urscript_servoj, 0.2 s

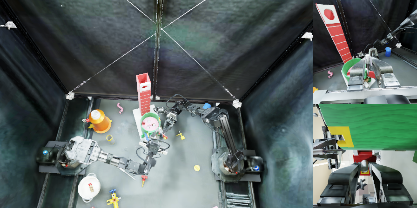R joints -50 42 4 78 104 -49, 152 -67 123, -87 50 2, -2 1 -100, 12. L joints -11 26 2 92 83 -116, 125 -35 237, 95 -31 -3, -31 -95 -6, 10. Camera -207 7 1226, 44 -2 -90, 4 -100 4
servoj([-0.8684, 0.7393, 0.0719, 1.3534, 1.8180, -0.8509]) # right
rq_move(206) # right
servoj([-0.1876, 0.4511, 0.0408, 1.6061, 1.4400, -2.0238]) # left
rq_move(213) # left

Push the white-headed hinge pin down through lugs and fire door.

rq_move(255) # right
servoj([-0.1585, 0.5460, -0.0248, 1.7303, 1.5734, -2.0861]) # left
rq_move(255) # left
